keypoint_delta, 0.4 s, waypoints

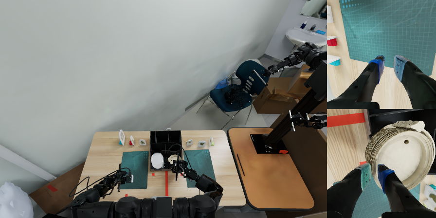R 55 1106 404, -14 94 31, 11 -29 95, 8. L -281 1103 351, 26 85 46, -1 48 -88, 13. Camera 1241, -2 76 65, 100 2 0

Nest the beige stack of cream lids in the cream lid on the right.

R503522526502496510500501494 L499501498499503495499499503
